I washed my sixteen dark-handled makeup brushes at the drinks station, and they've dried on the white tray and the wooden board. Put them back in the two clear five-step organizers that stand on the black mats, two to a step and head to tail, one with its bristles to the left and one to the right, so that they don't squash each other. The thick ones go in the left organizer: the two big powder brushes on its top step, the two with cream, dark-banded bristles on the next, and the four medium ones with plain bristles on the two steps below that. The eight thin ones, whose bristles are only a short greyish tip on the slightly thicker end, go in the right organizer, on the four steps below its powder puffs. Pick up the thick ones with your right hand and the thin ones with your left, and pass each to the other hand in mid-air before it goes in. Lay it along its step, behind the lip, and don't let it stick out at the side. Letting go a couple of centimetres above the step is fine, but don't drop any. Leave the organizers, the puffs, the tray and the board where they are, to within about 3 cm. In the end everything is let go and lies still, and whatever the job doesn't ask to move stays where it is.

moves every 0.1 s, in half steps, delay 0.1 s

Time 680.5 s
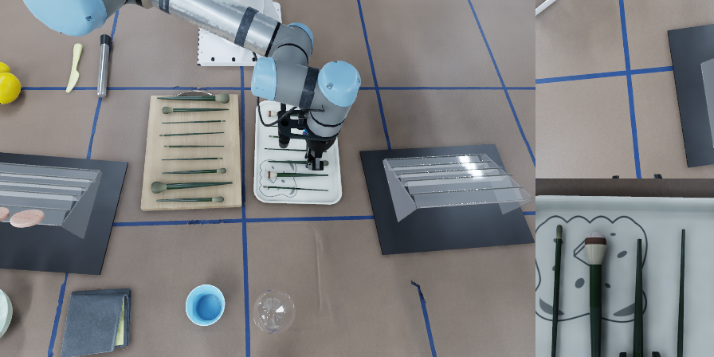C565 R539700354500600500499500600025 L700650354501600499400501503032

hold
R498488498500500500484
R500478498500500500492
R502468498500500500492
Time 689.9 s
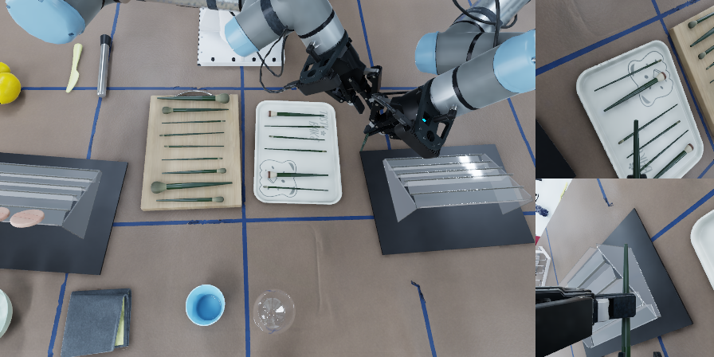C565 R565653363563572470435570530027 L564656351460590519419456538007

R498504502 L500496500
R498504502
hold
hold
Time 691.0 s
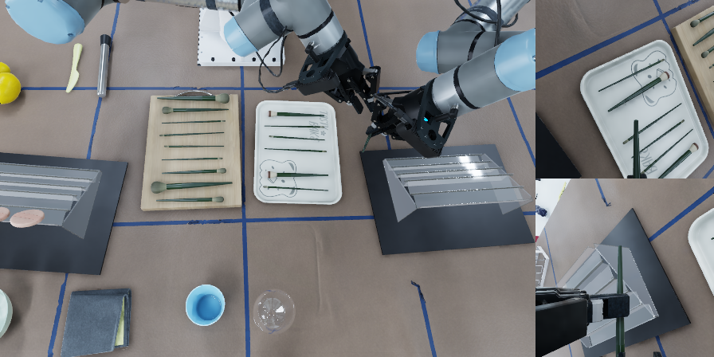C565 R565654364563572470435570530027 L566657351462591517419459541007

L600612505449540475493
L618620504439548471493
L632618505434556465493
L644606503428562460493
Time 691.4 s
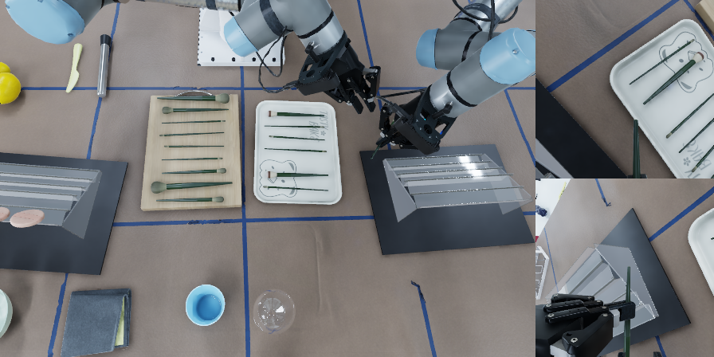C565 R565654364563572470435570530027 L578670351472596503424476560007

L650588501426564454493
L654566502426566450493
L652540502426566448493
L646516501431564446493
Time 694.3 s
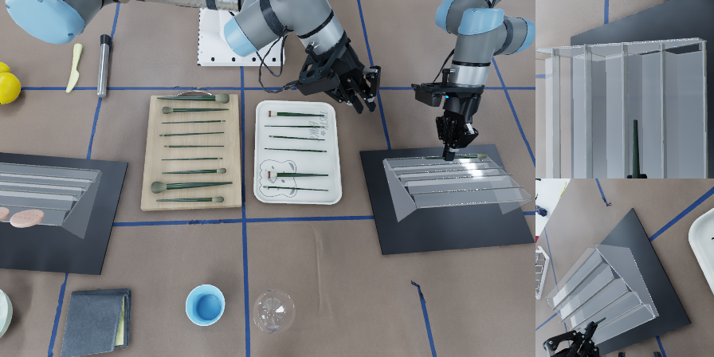C565 R565654364563572470435570530027 L623683350506577436492564576007

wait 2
R494506502504502500500
R474522507510508504500
R441548513520516509500
R401576523531528516500
R358604533543540520500
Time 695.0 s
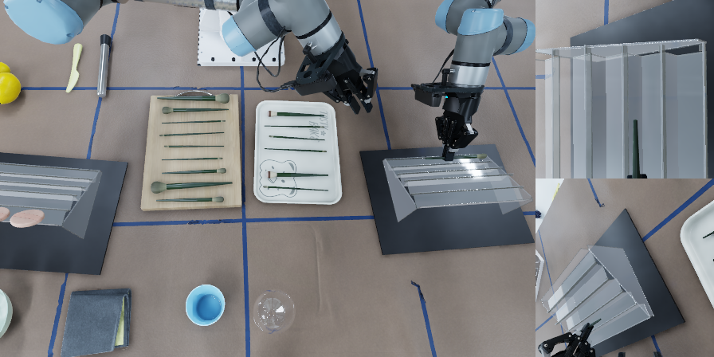C565 R562656364561574471435567535027 L623683350506577436492564576007

R318622545553550527500
R283632557559562531500
R323604549547550526500
R301602556549558530500
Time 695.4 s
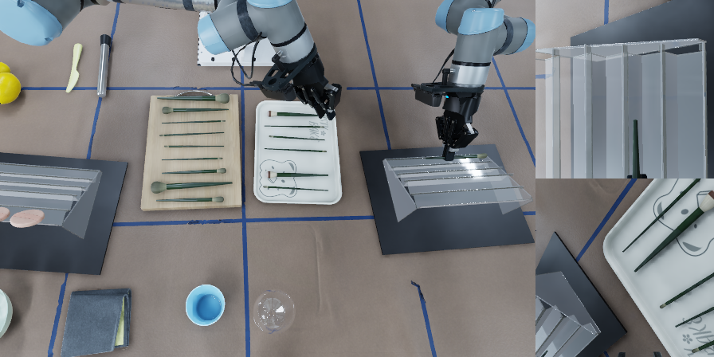C565 R543670368548585477438552559027 L623683350506577436492564576007

R281598563548564532500
R250596574550574539500
R299574560538560532500
R288564566536566534500
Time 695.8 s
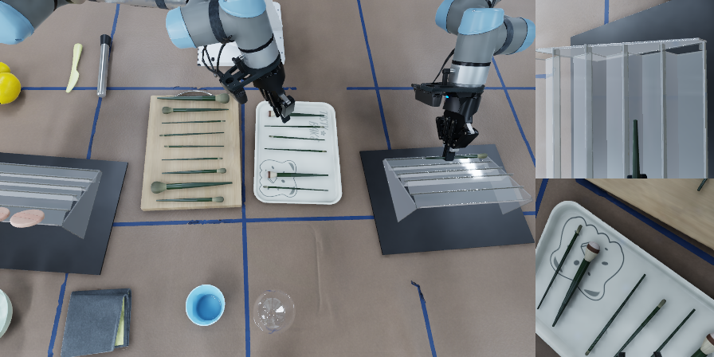C565 R517682375531594485451530582027 L624683350506577436492564576007

R286552567534566536500
R280544571532570536500
R288534570528568535500
R315524561522558531500
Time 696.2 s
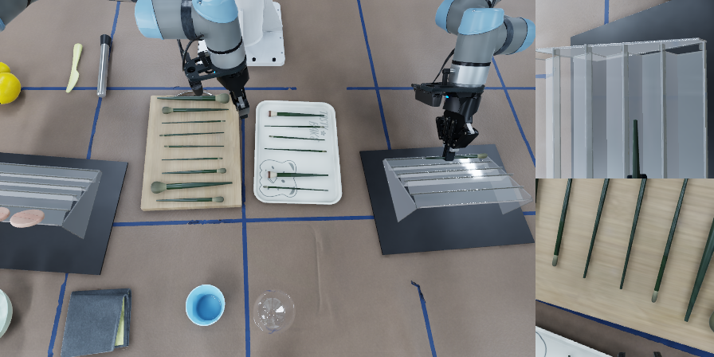C565 R492688383514599493473511596027 L624683350506577436492564576007

R359516549517544525500
R408508533511528517500
R447504521507516510500
R471502513504508506500
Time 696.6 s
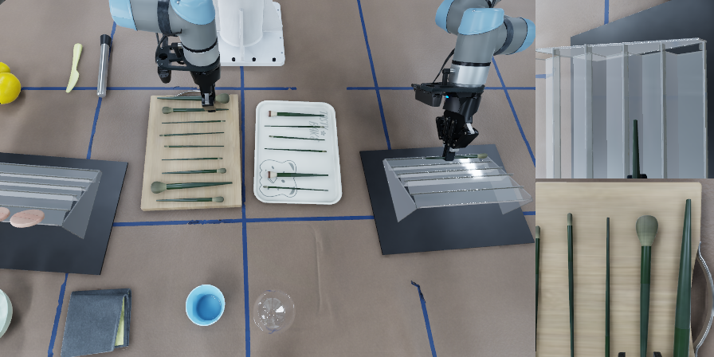C565 R473691389502600499493501600027 L624683350506577436492564576007

R486502507
R492502504
R496502504
hold
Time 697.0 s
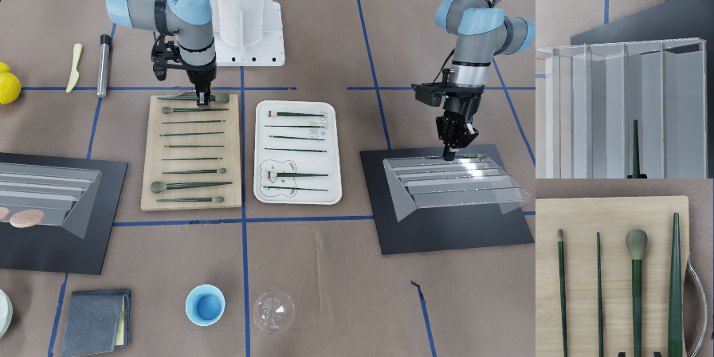C565 R471691389500600500495500600027 L624683350506577436492564576007

hold
hold
hold
hold
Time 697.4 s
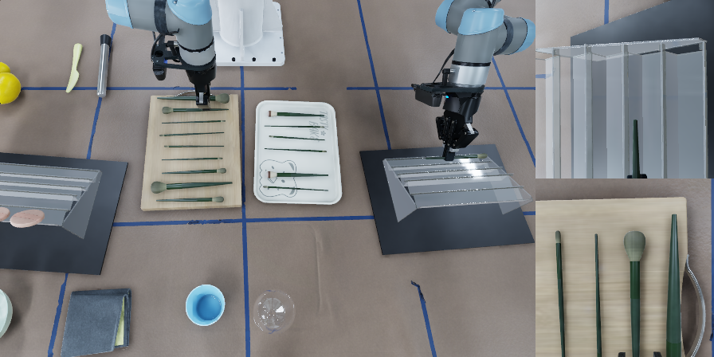C565 R471691390500600500495500600027 L624683350506577436492564576007

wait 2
R500508498500500500493 L500510496
R498518496500500500493 L500520494
R498520496500500500493 L500518494
R494526496 L500524492
R494528498 L500526492
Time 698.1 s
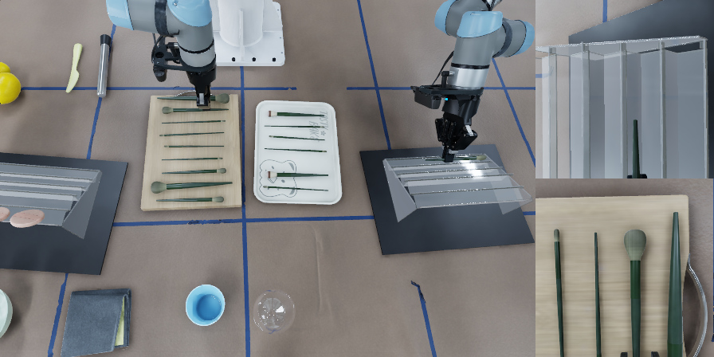C565 R471692390500600500495500600021 L624684349506577436492564576007

R494526498 L500524492
R494522498500498500500 L500522492
R496518498 L500518494
R496512498 L500512496
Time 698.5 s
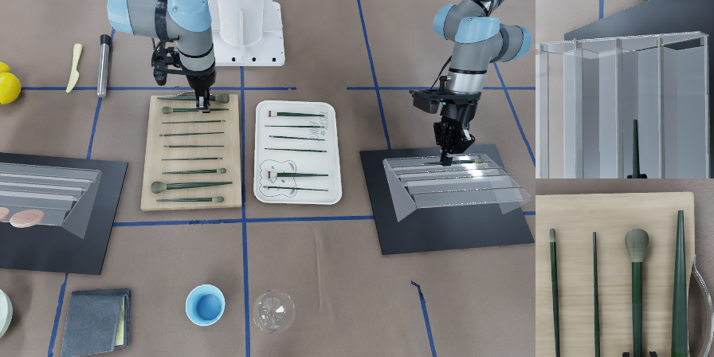C565 R470695389500600500495500600020 L624687348506577436492564576007

R498508498 L500508498
R498506500 L498504500498500500514
R498504500 L498502500498500500506
R498504500500500500480 L498502500500500500506
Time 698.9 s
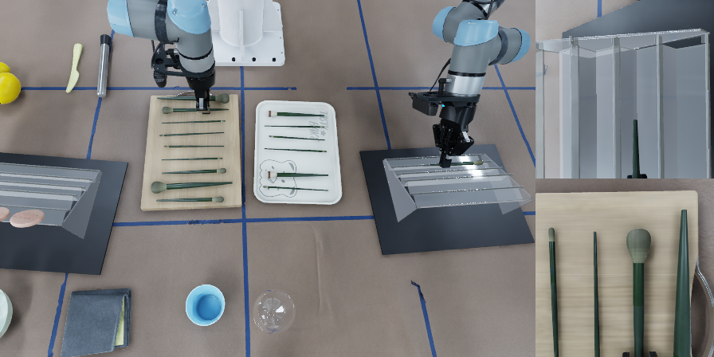C565 R470696389500600500494500600020 L624688348506577436492564576007

R498502500500500500480 L498500500500500500506
R498502500500500500480 L500494502
L500488504
R500500500500500500489 L500484506
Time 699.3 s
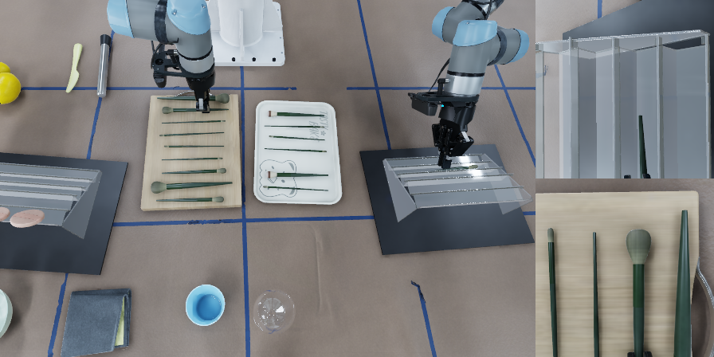C565 R470696389500600500494500600009 L624688348506577436492564576013

R500500500500500500493 L502482506
R500490500500500500493 L504478508
R500480500500500500493 L503472510
R500470500 L503466512
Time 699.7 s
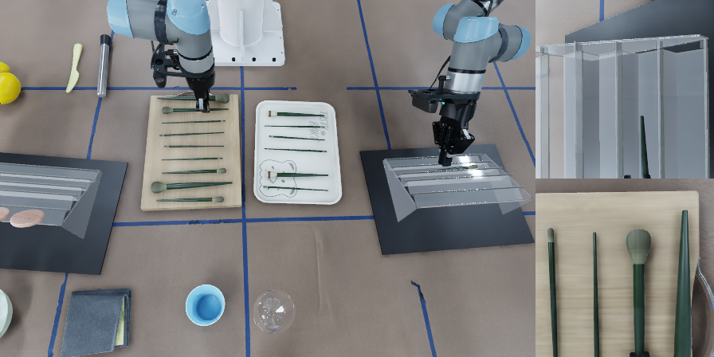C565 R470696389500600500494500600007 L623686349506577436492564576013

R500464498 L501462514
R500466498 L501468512500500500519
R502470496 L502474510500500500519
R502478498 L502482506500500500519
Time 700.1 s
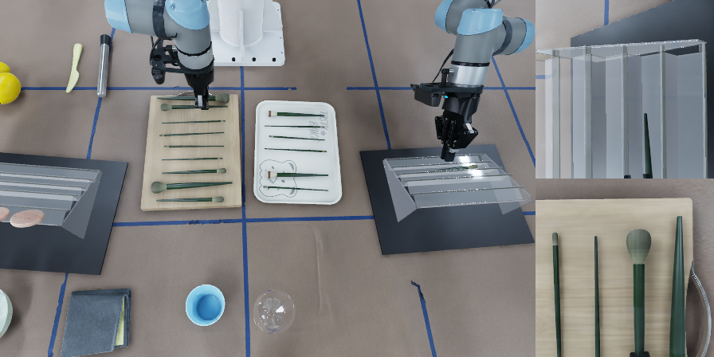C565 R469693390500600500494500600007 L623683350506577436492564576013

R502484498 L504488504500500498519
R504490498 L504492502500500498512
R504492498 L504496500
R504494496 L504496500
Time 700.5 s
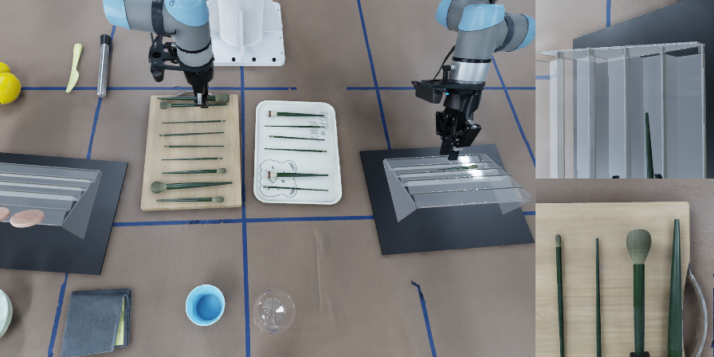C565 R469692390500600500494500600007 L623681351506577436492564576032

R502494496
R502496498
hold
hold
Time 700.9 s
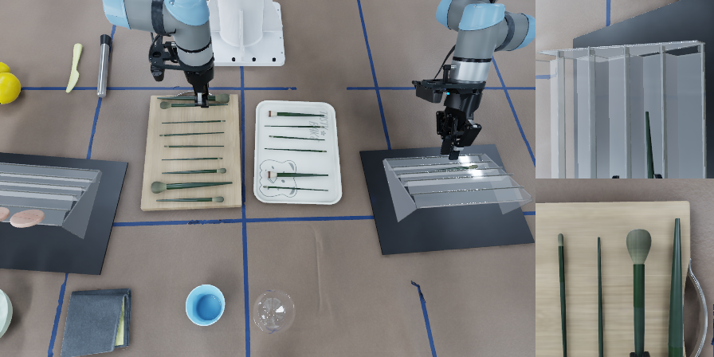C565 R470691389500600500494500600007 L623681351507577436492564576032

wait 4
L492504500502498502500
L478510497506494508500
L454516494513488515500
L422522488523480525500
L393526485532472534500
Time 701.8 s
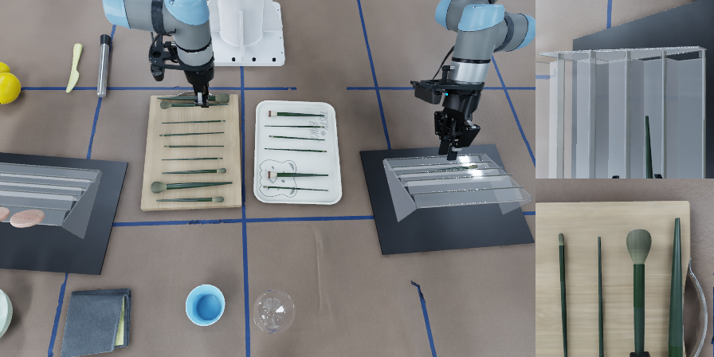C565 R470691389500600500494500600007 L621681351506578438489562577032

L363522483542464542500
L335510484550458547500
L313492485558450551500
L294466488563444553500
